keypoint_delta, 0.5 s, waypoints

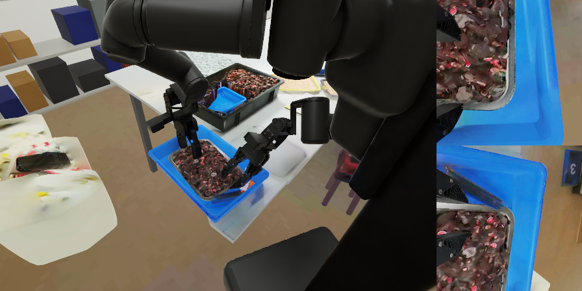R 33 623 517, -63 74 -24, -59 -25 76, 41. L -102 632 646, 7 99 -10, -60 12 79, 82. Camera 657, 0 67 74, 100 0 0

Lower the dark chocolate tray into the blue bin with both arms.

R499502504495500506502500500 L505507495507501493502498501
